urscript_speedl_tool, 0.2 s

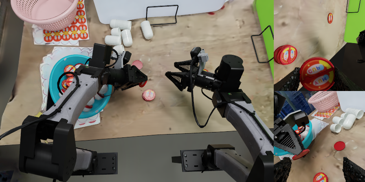R 124 630 297, -85 26 45, 52 44 73, 72. L 11 681 279, 82 56 12, 56 -83 2, 48. Camera 815, -1 94 33, 100 1 0

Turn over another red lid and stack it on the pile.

speedl(in_tool([-0.013, 0.075, -0.042, -0.49, -0.16, 0.46]), a=5) # right
rq_move(58) # right
speedl(in_tool([-0.037, -0.030, 0.068, 0.66, 0.00, 0.31]), a=5) # left
rq_move(154) # left
